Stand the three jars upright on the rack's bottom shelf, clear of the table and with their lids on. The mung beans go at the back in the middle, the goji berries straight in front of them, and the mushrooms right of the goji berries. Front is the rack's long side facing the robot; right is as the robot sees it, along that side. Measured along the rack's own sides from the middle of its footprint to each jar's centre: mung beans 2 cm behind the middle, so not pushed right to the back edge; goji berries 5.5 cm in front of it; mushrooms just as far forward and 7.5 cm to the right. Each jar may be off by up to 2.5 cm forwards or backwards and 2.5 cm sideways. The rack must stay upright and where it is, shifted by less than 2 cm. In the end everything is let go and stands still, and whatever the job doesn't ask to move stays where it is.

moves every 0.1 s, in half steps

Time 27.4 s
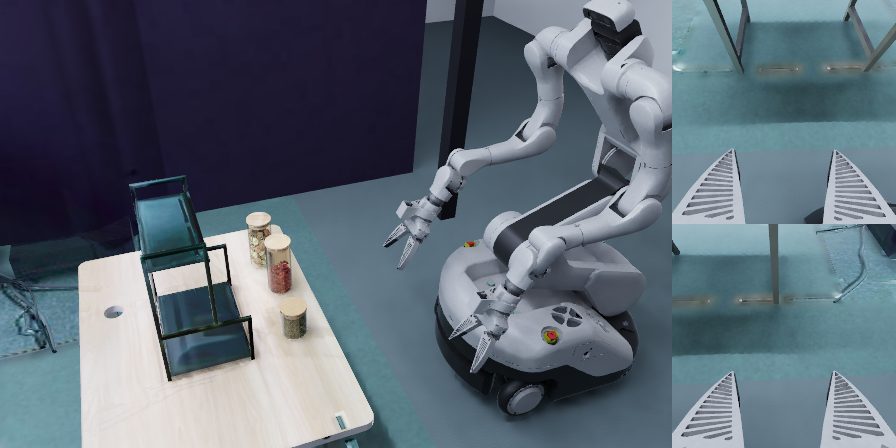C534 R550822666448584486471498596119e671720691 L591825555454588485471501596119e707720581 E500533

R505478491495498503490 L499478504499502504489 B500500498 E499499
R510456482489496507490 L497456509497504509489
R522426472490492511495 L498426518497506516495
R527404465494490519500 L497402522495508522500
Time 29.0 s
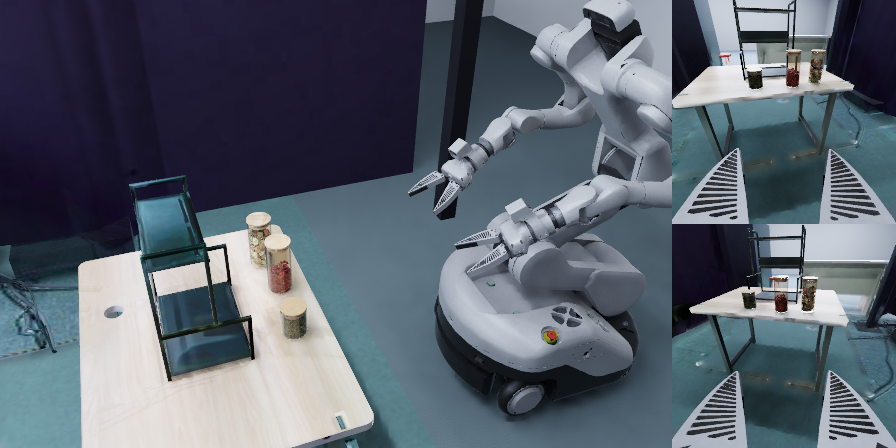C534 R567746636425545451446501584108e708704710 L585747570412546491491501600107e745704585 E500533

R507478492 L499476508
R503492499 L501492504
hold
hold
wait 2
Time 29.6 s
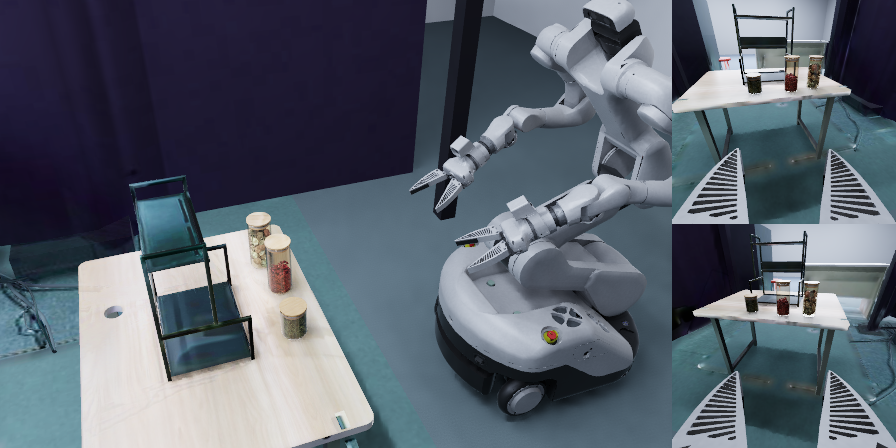C534 R567744635425544450445501584108e709703711 L585746570411545492491501600107e745704585 E500533

hold
B505501499
B510502500
B514503500
B518504500
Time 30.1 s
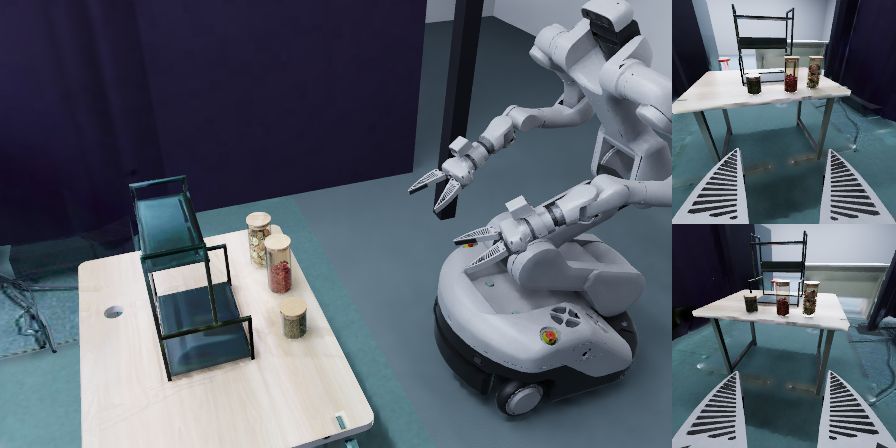C534 R566744635425544451445501584108e707703710 L583745570411545492492501600107e744703584 E500533

B520506500
B521506500
B521507499
B521507500
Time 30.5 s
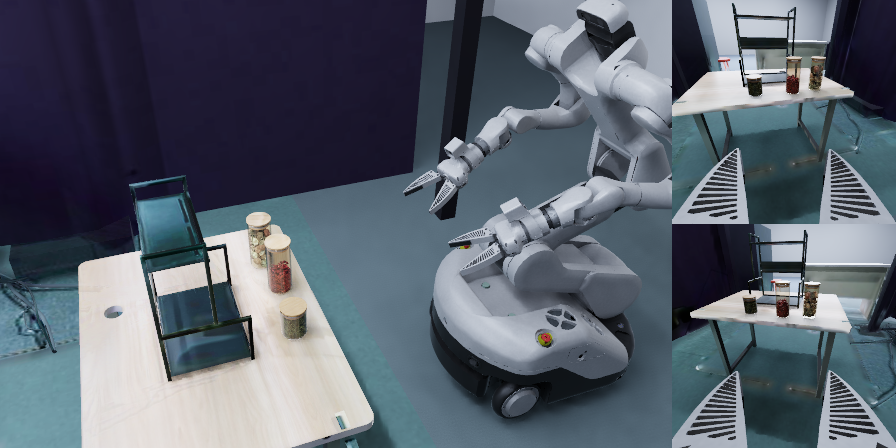C534 R562744632425544451445501584108e703703708 L579745567411545492492501600107e740703582 E500533

B521507500
B521506499
B521506500
B521506500
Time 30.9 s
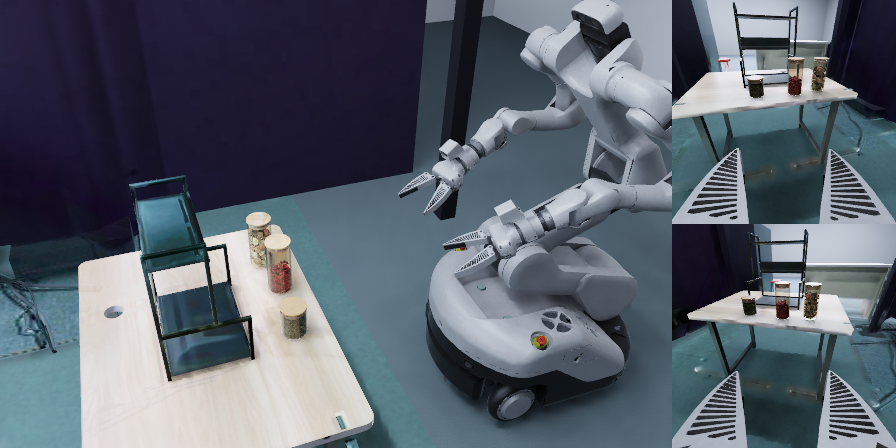C534 R557744629425544451445501584108e699703705 L575745565411545492492501600107e736703579 E500533

B521506500
B521507500
B521507500
B521507500
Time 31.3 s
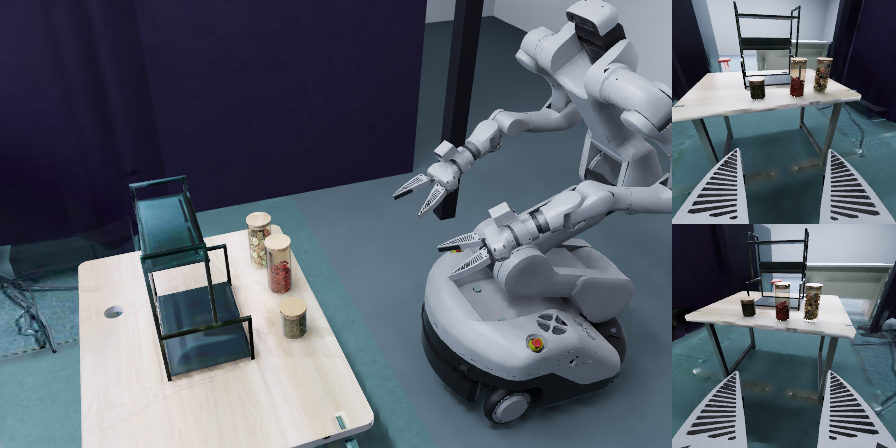C534 R553744627425544451445501584108e695703703 L571745562411545492492501600107e732703577 E500533

B521507500
B521506500
B520506500
B520506500
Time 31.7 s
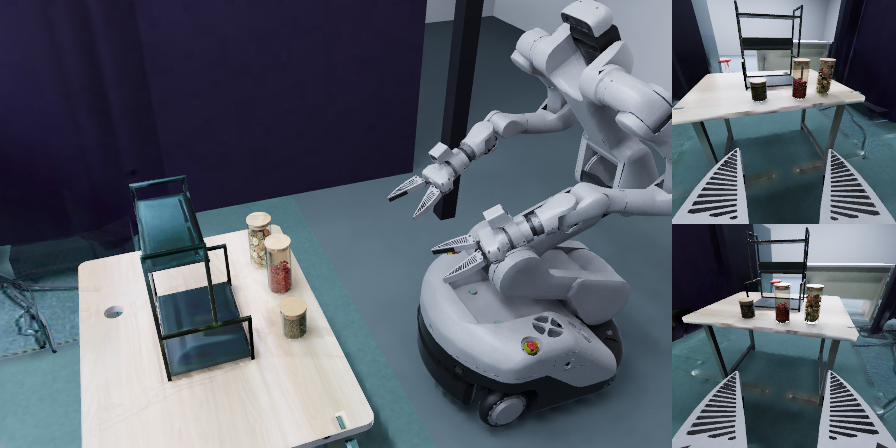C534 R549744624425544451445501584108e691703700 L567745560411545492492501600107e728703574 E500533

B520507500
B521507500
B521507500
B521507500
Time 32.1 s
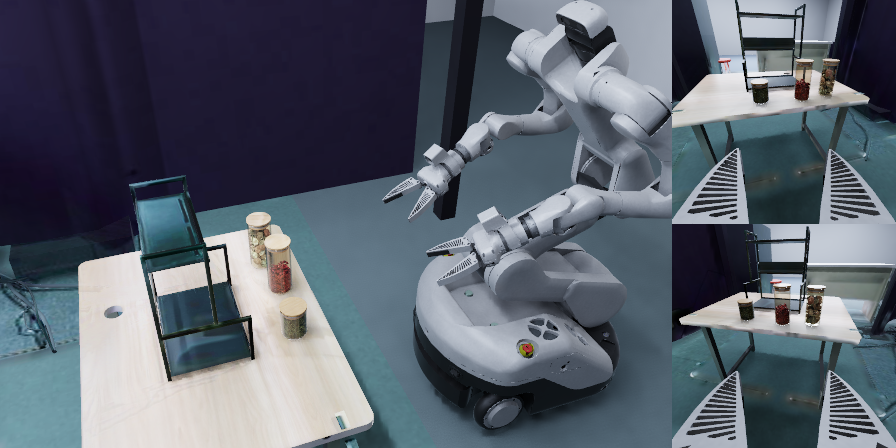C534 R545744622425544451445501584108e687703697 L563745557411545492492501600107e724703571 E500533

B521506500
B521506500
B521506500
B521506500
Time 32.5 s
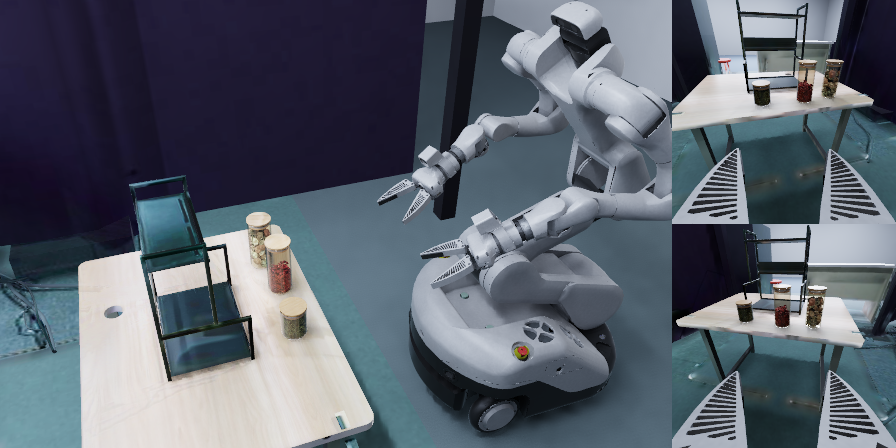C534 R541744619425544451445501584108e683703695 L558745554411545492492501600107e719703569 E500533

B521507500
B521507500
B521507500
B521507500
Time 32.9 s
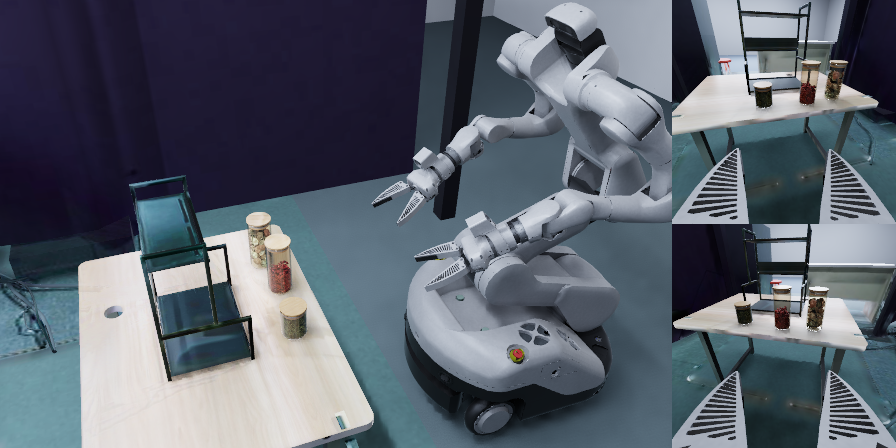C534 R537744616425544451445501584108e678703692 L554745552411545492492501600107e715703566 E500533

B521507500
B521506500
B521506500
B521506500
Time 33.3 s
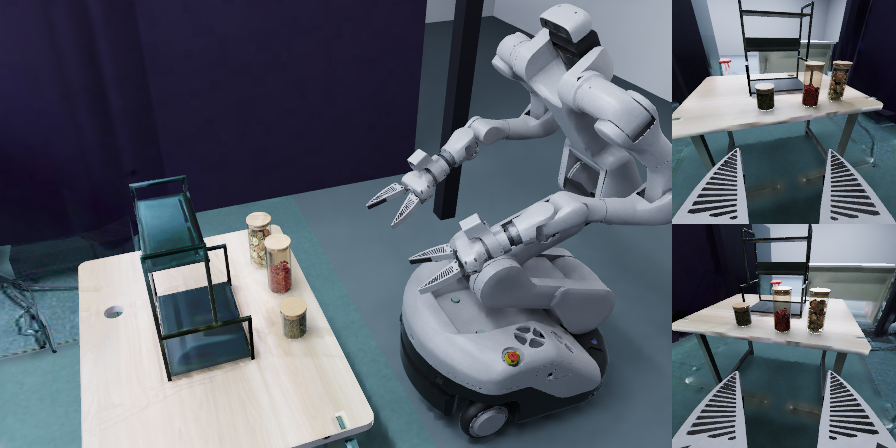C534 R532744614425544451445501584108e674703689 L550745549411545492492501600107e711703564 E500533

B521506500
B521507500
B521507500
B520507500
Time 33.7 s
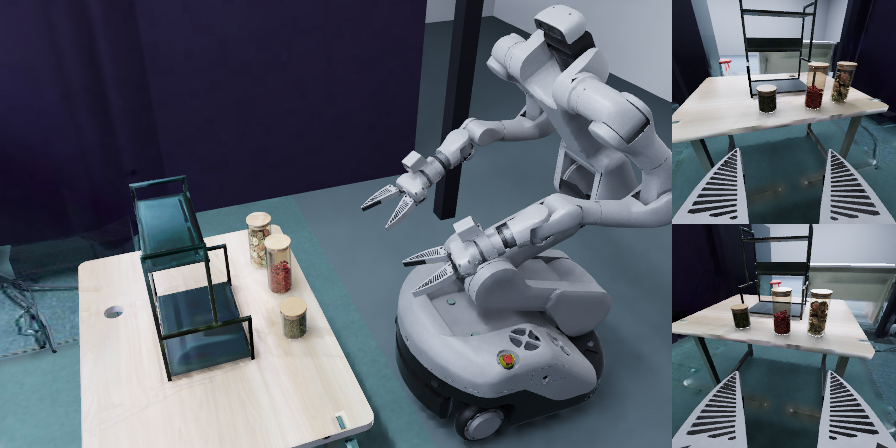C534 R528744611425544451445501584108e670703687 L546745546411545492492501600107e707703561 E500533

B520507500
B520507500
B521506500
B521506500
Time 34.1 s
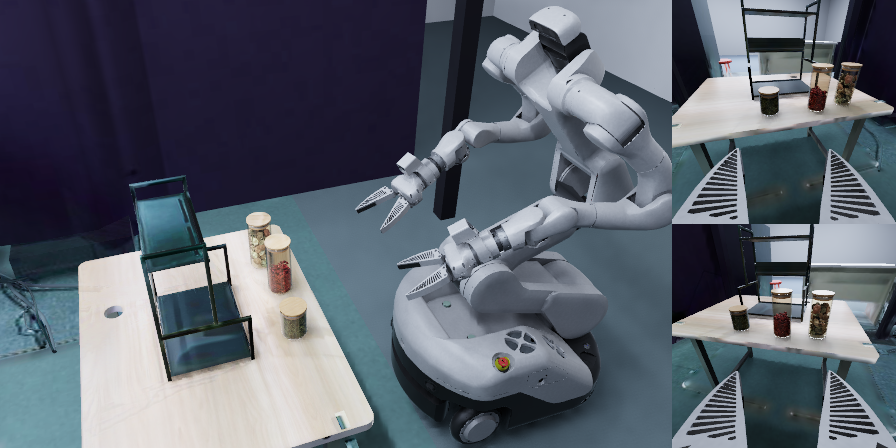C534 R524744608425544451445501584108e666703684 L542745544411545492492501600107e703703558 E500533

B521506500
B521506500
B521507500
B521507500
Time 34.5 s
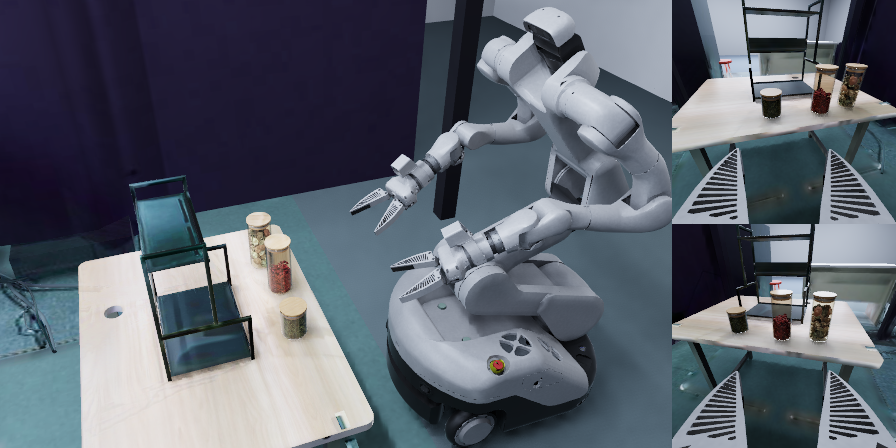C534 R520744606425544451445501584108e662703682 L538745541411545492492501600107e698703556 E500533

B521507500
B521507500
B521506500
B521506499
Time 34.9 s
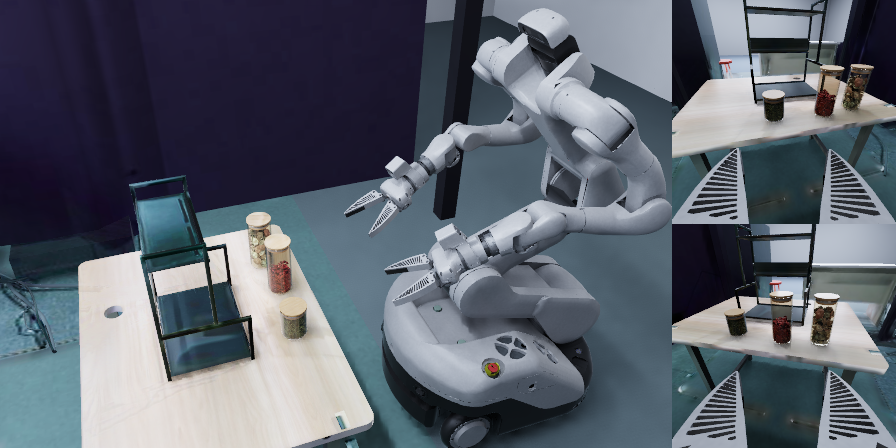C534 R516744603425544451445501584108e658703679 L533745538411545492492501600107e694703553 E500533

B521506500
B521507500
B521507500
B521507500
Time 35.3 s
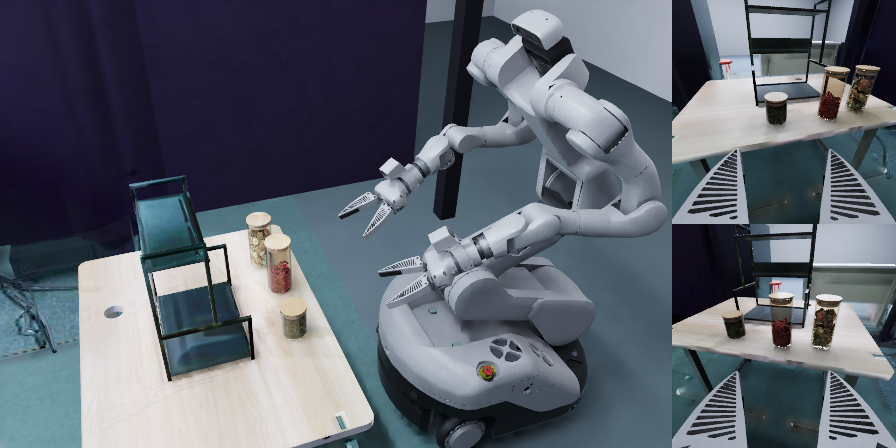C534 R512744601425544451445501584108e653703676 L529745536411545492492501600107e690703550 E500533

B521507500
B521506500
B521506500
B521506500
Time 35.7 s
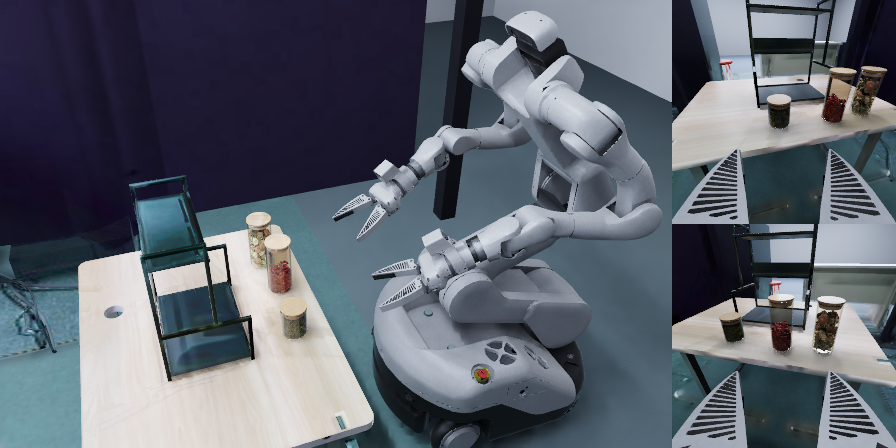C534 R507744598425544451445501584108e649703674 L525745533411545492492501600107e686703548 E500533

B520507500
B520507500
B520507500
B521507500
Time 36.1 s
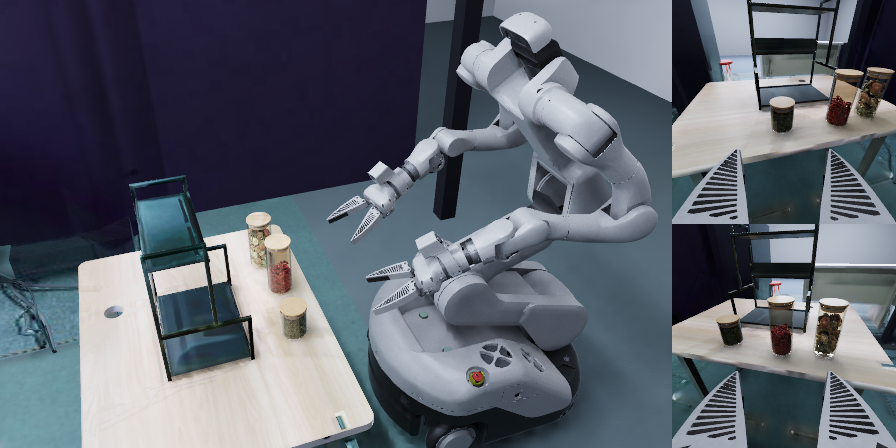C534 R503744595425544451445501584108e645703671 L521745531411545492492501600107e682703545 E500533

B521506500
B521506500
B521506500
B521506500
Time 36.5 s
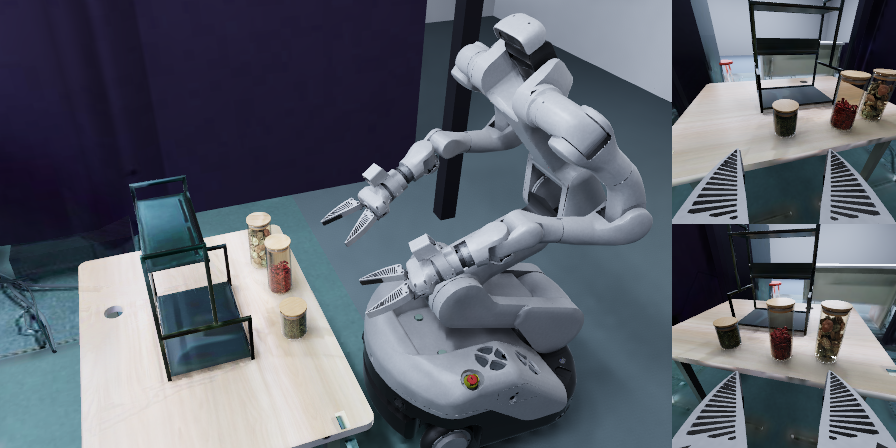C534 R499744593425544451445501584108e641703668 L517745528411545492492501600107e678703543 E500533

B521507500
B521507500
B516506500
B511504500
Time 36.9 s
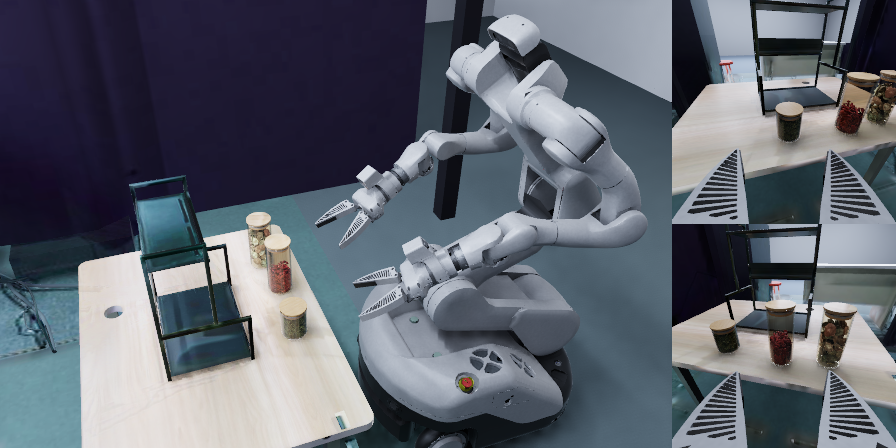C534 R495744590425544451445501584108e637703666 L513745525411545492492501600107e674703540 E500533

B507503500
hold
hold
hold
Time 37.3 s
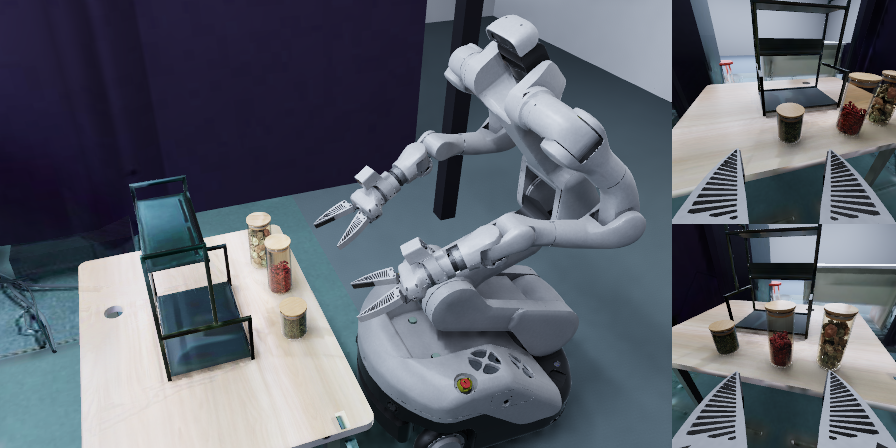C534 R494744590425544451445501584108e635704665 L512745525411545492492501600107e672704539 E500533

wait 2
R480504483 L476504503
R461508466498498499500 L452508505498500499500
R437512454 L429514504
R427512442 L415514501
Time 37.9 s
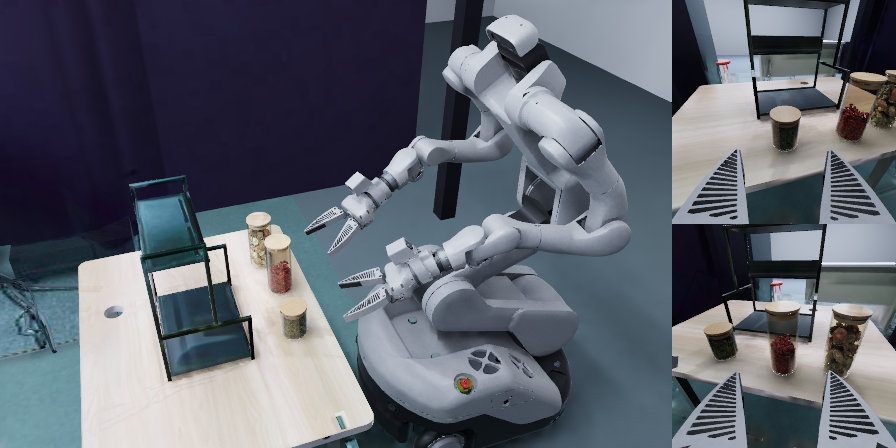C534 R487746583426544450445502583108e628710660 L502748527411545493492501600107e663710538 E500533

R437506449 L427508499
R451502465 L444504496498496499500
R474500483 L472504495
R489500494 L491502495
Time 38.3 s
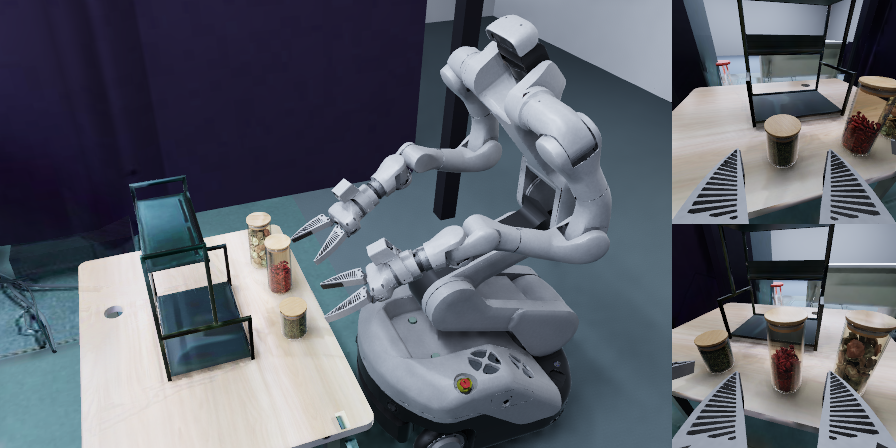C534 R479747577425543449444502583108e619715654 L493748528411545492491501600107e653715537 E500533

L500504494
L501504496
hold
hold
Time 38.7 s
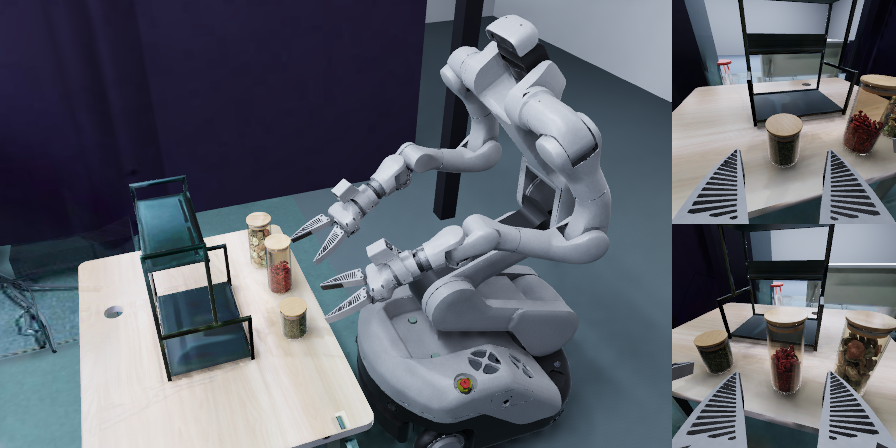C534 R479747576425543449445502583108e618715654 L493748527411545491491501600107e652715537 E500533

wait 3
R479512487 L473512497
R459524472 L449524496
R438530458 L425532492
R425532452 L408532491
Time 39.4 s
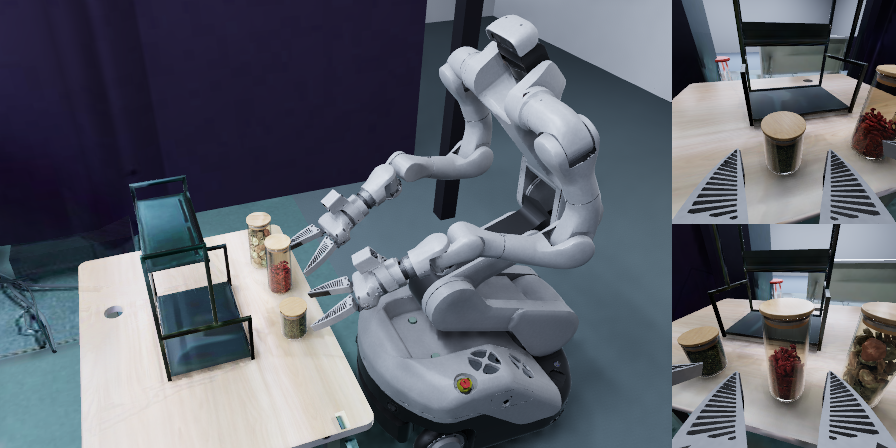C534 R470754571426545450445501583108e610718649 L483756527412546491491501600107e643718536 E500533

R436522458 L423522491
R454512468 L442512491
R470506477 L462508494
R478504482 L473504497
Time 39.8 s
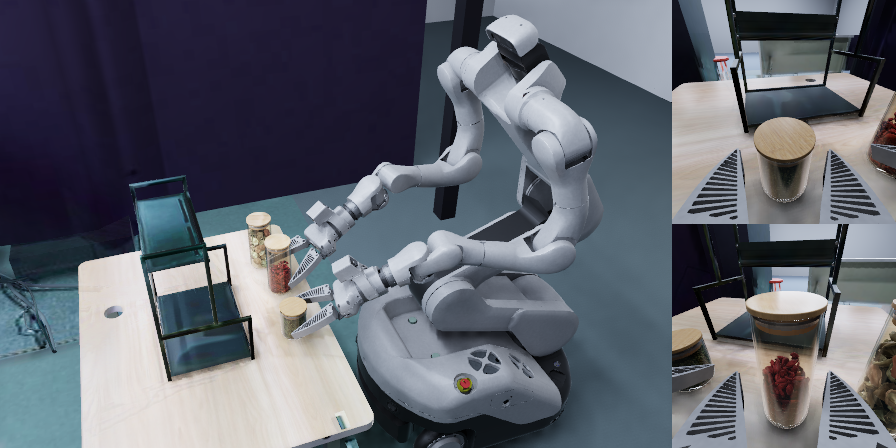C534 R462758566425544450445501583108e602719644 L472759525412546491491501600107e633720534 E500533

R489498490 L485498499
R496496494 L494496500
R499496496 L496496499
R499496497 L498496499
R499496497 L498496499
R499496497
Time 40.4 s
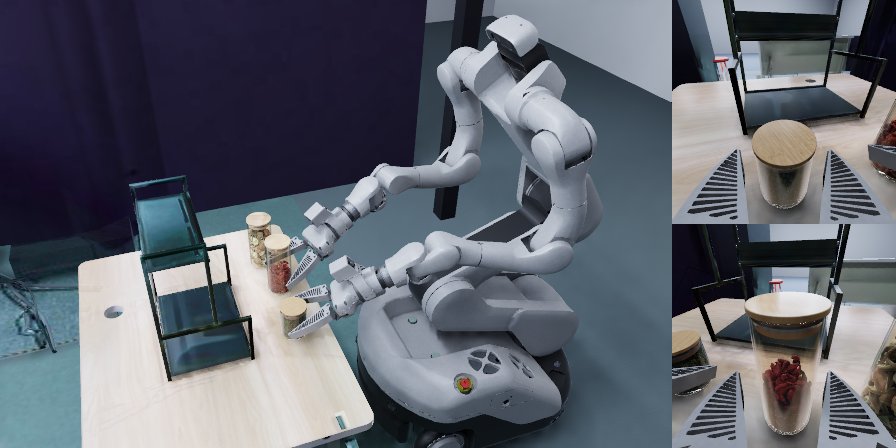C534 R461758565425544450445501583108e601720643 L471759525411545491491501600107e632720534 E500533

hold
hold
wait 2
R500500500500498500495 L500500500500500500495
R500500500500500500495 L500500500500500500495
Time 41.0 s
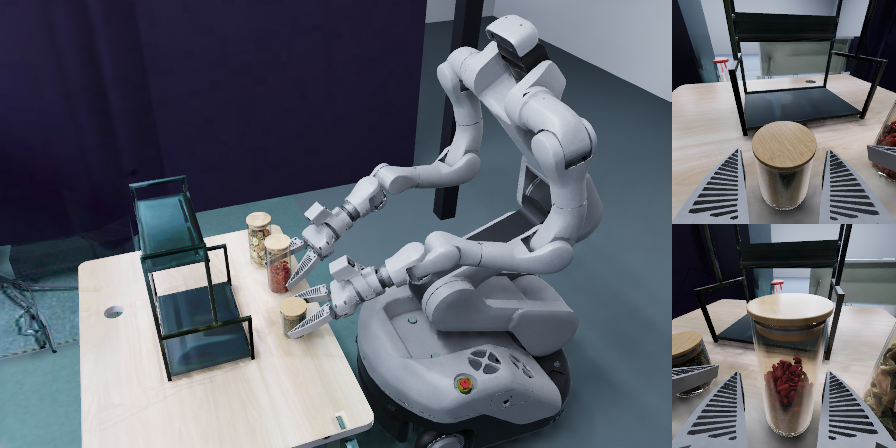C534 R461757564426543449444502583105e601720644 L471759525411545491491501600104e632720534 E500533

R499500502502500501491 L500500500500500500491
R499500502500500500491 L500500500500500500491
R502500501500500500491 L500500500500500500491
R502500501500500500491 L500500500500500500491
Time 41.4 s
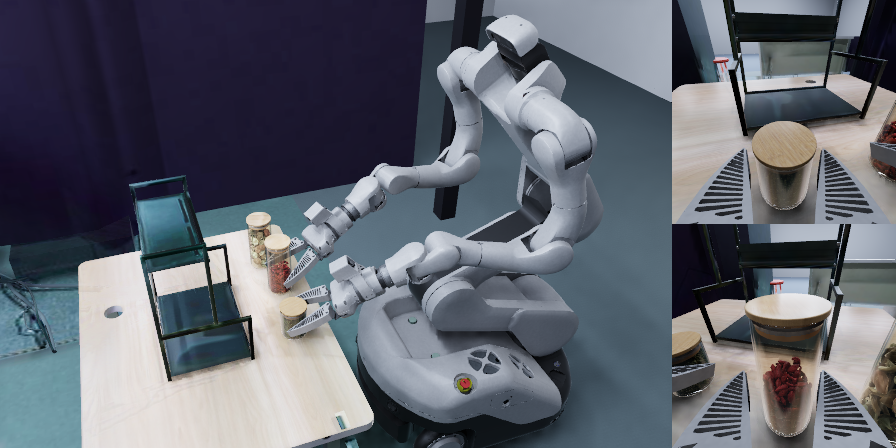C534 R461757565426543449444502583090e601720644 L471759525411545491491501600090e632720534 E500533

R500500500500500500491 L500500500500500500491
R500500500500500500491 L500500500500500500491
R502500501500500500491 L500500500500500500491
R500500500500500500491 L500500500500500500491
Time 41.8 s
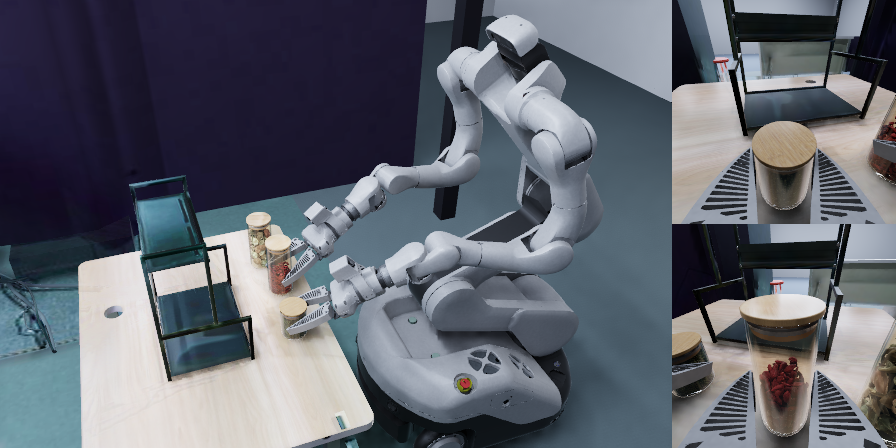C534 R461757565425543449444502583076e601720644 L471759525411545491491501600076e632720534 E500533

R500502500500500500491 L500500500500500500491
R502502501500500500491 L500500500500500500491
R500502500500500500495 L500500500500500500495
R500502500500500500495 L500500500500500500495
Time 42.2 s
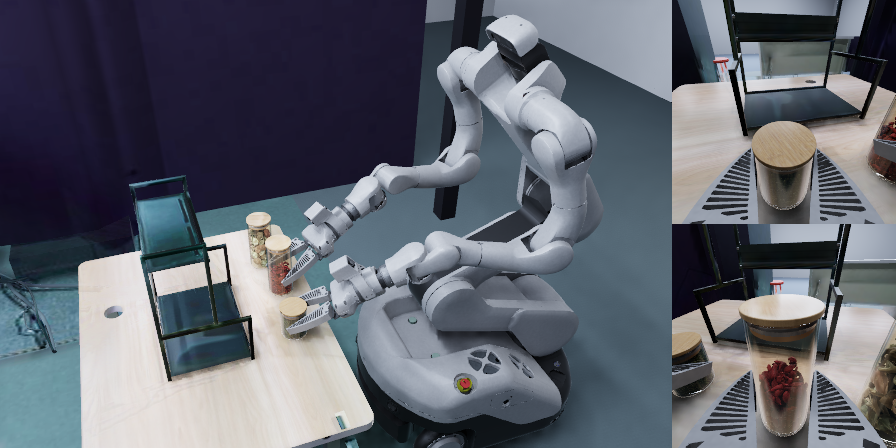C534 R461757565425543449444502583075e600720643 L471759525411545491491501600074e631720534 E500533

R499478497500500500495 L498482499500500500495
R497454497500500500506 L498462499501500498506
R473448487 L482456504
R454456479 L467460510
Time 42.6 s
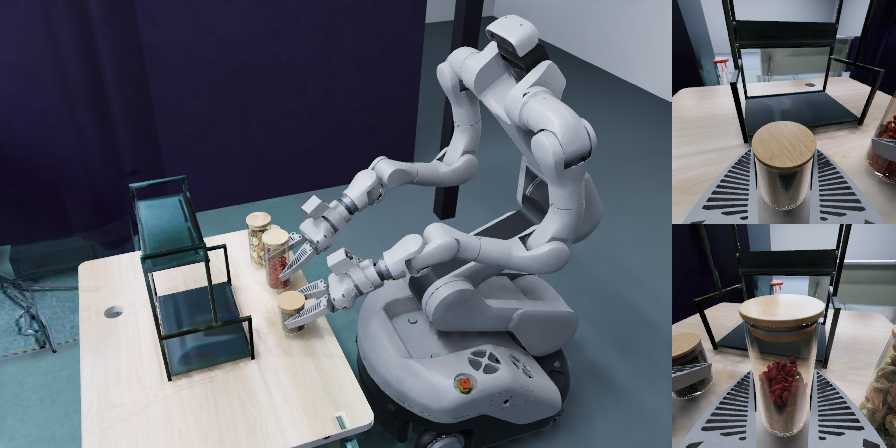C534 R458751564426544449444502583075e598720642 L469753526412546491491501600074e628721534 E500533

R448472479 L447474514
R451484482 L434484514499502502500
R470490488 L442494515
R487492494 L454492510
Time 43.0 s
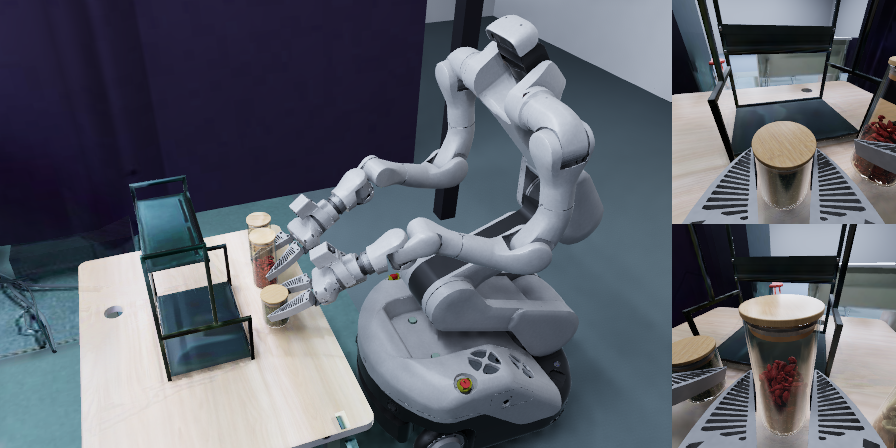C534 R451749561425543450444501583075e591720638 L459752529412546492492501600074e618721534 E500533

R497496497 L473492504
R498496499 L489492501
R498496499 L496496499
R499496497 L498496499
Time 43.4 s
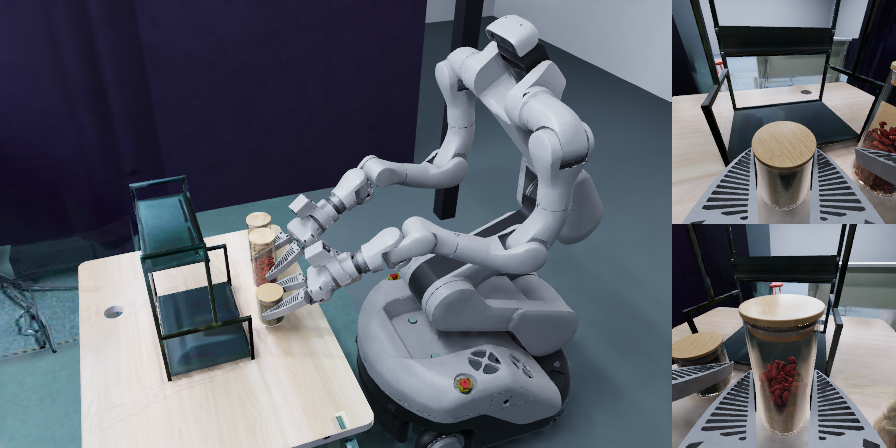C534 R451749561425543449444501583075e590720638 L457751529412546492492501600074e616721534 E500533

R499496497 L498496499
R498496499
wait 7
L475502498
L451504496
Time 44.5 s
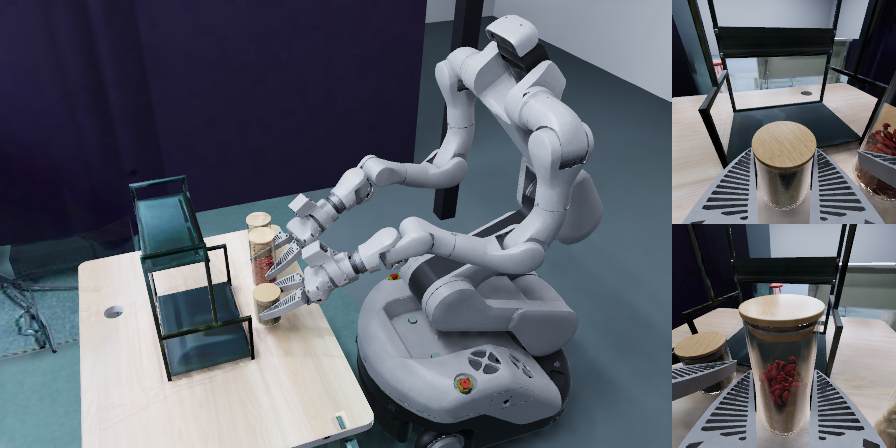C534 R451748561425543449444502583075e590720638 L454751529411546492492501600074e612720533 E500533

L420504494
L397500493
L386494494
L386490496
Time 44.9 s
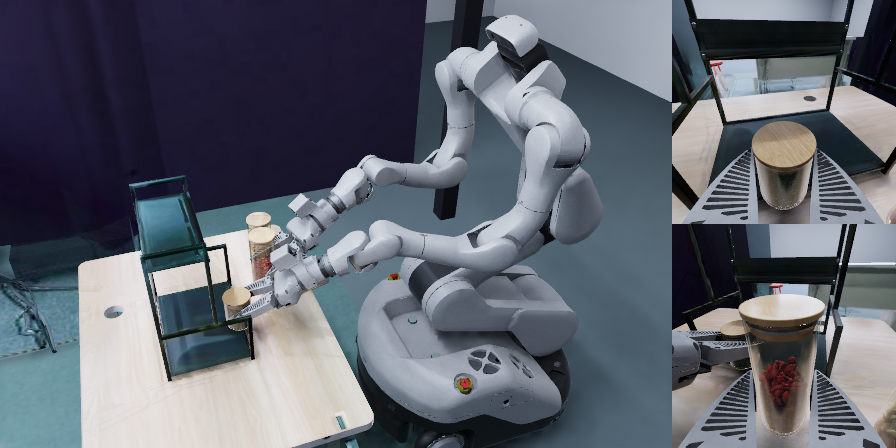C534 R451748561425543449444502583075e590720638 L434752527412546492492502600074e594715531 E500533

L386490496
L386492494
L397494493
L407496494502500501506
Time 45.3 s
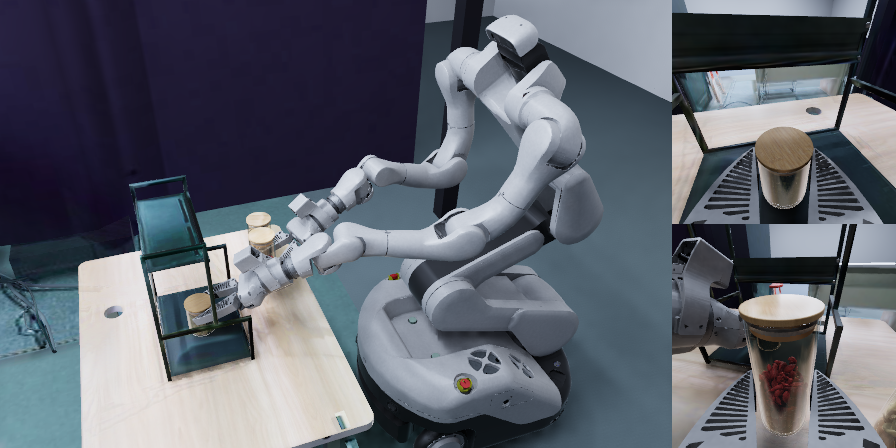C534 R451748561425543449444502583075e590720638 L413753526411546492492502600070e575704529 E500533

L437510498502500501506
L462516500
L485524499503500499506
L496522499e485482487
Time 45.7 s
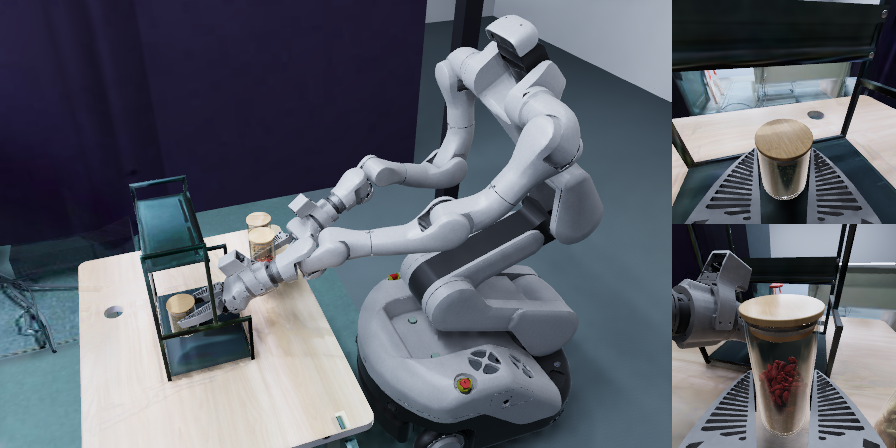C534 R451748561425543449444502583075e590720638 L406755526411545492492502600065e566696527 E500533

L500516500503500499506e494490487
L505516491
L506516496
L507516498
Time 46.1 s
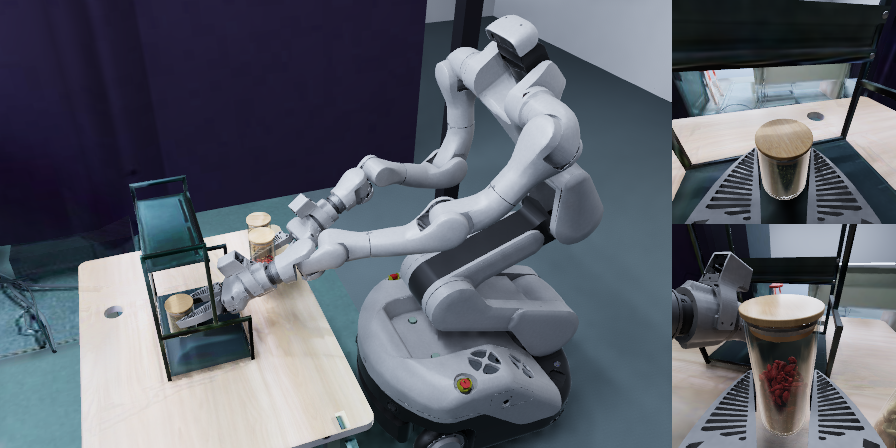C534 R451748561425543449444502583075e590720638 L405755526411544492492502600065e565695526 E500533

L507516498
L508516501
L506514500
L506514500
L506514500501500498529
L506514500501500498529
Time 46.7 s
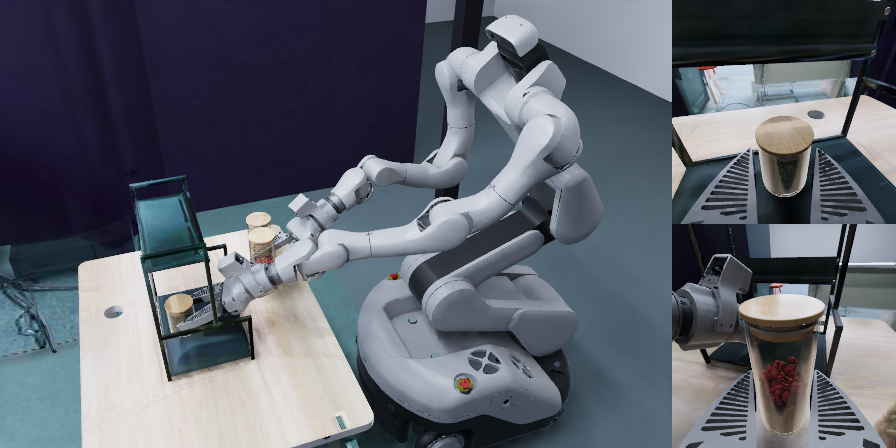C534 R451748561425543449444502583075e590720638 L406756525411545492492502600084e565695526 E500533

L504508501503500499517
hold
hold
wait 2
L488496498
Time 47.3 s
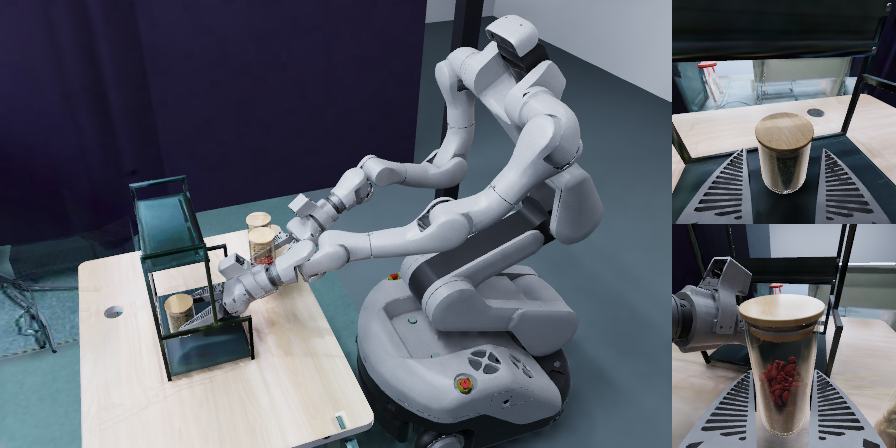C534 R451748561425543449444502583075e590720638 L406757525411546492492501600093e564694526 E500533

L477494494
L473486497
L477486501
L486490504
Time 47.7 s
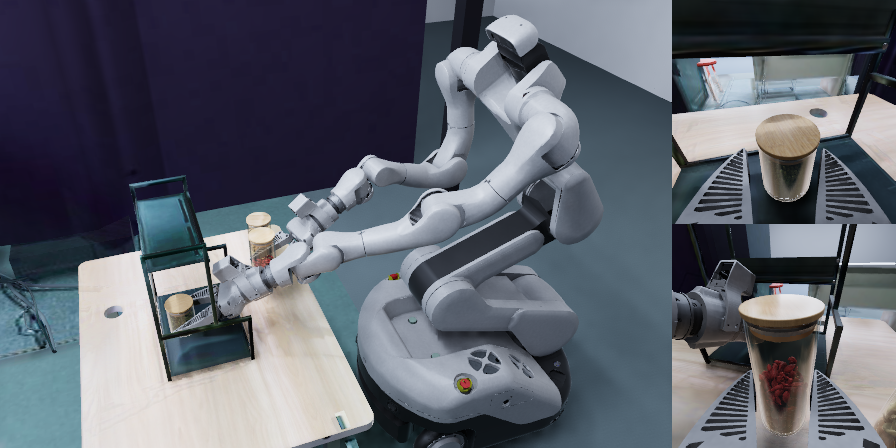C534 R451748561425543449444502583075e590720638 L403758525412546492492501600093e559688526 E500533

L491488503
L495490503
L495492503
L497494501
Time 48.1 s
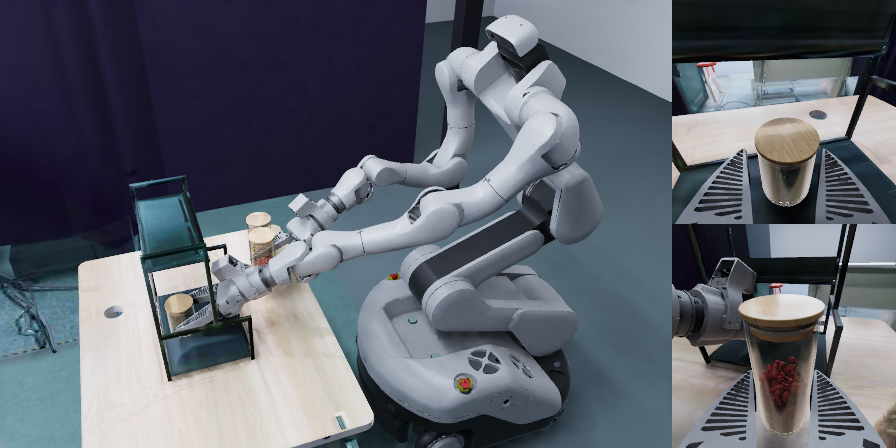C534 R451748561425543449444502583075e590720638 L403757525411546492492501600093e558688526 E500533

L497494501
L497496501
hold
hold
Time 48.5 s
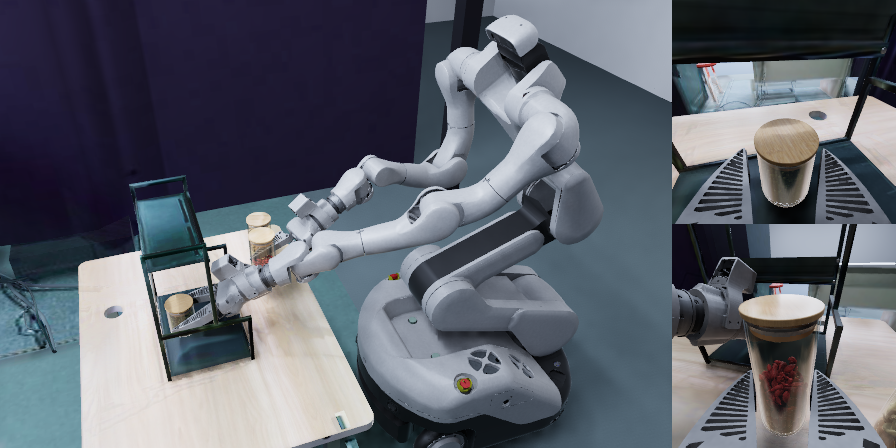C534 R451748561425543449444502583075e590720638 L402757525411546492492501600093e558687526 E500533

L497496501
hold
hold
hold
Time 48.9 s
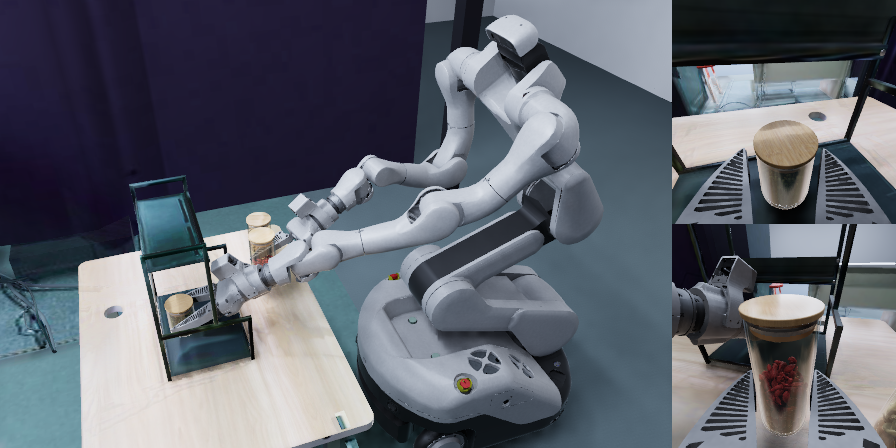C534 R451748561425543449444502583075e590720638 L402756525411545493492501600093e558687526 E500533

hold
L500500500500500500495
L500500500500500500495
L500500500500500500491
L500500500500500500491
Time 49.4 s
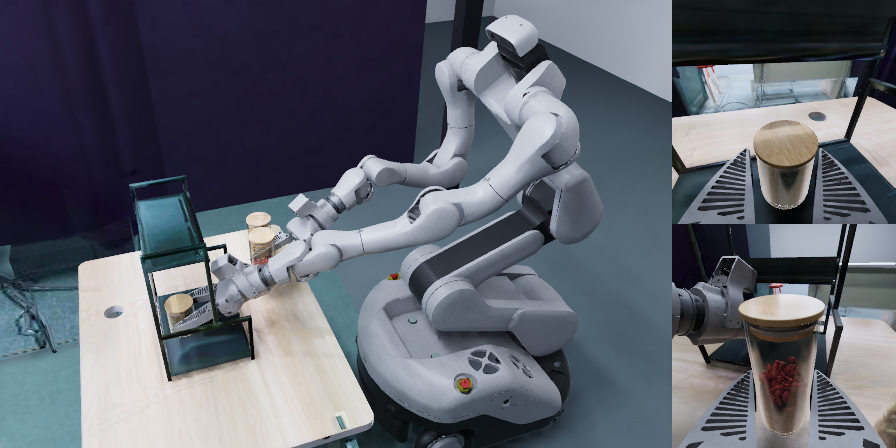C534 R451748561425543449444502583075e590720638 L402756525411545493492501600083e558687526 E500533

L500500500500500500491
L500500500500500500491
L500500500500500500491
L501500498500500500491
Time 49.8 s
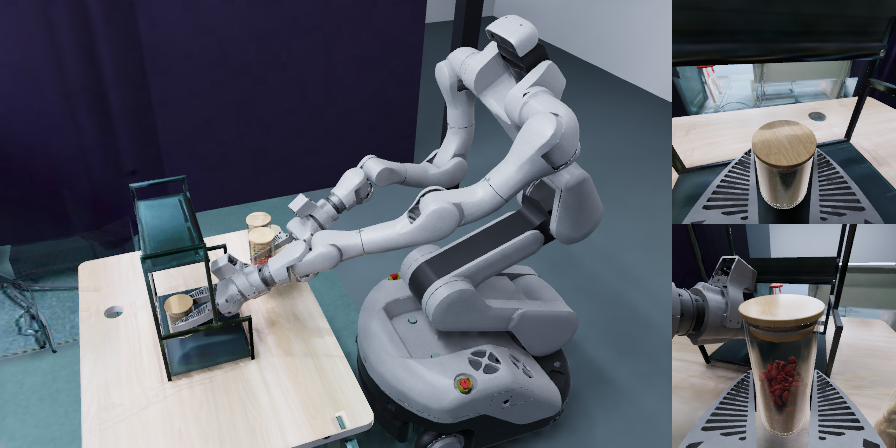C534 R451748561425543449444502583075e590720638 L402756525411545493492501600074e558687526 E500533

L501500498500500500495
L500500500498500499495
L508496501498500499495
L515488501498500499506
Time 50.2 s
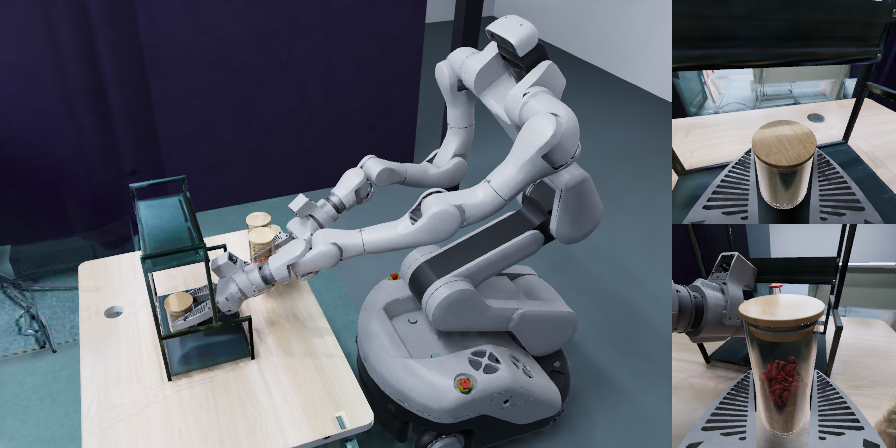C534 R451748561425543449444502583075e590720638 L403755526411545493492500600074e560690526 E500533

L522498499
L525512500
L520518498
L511520497
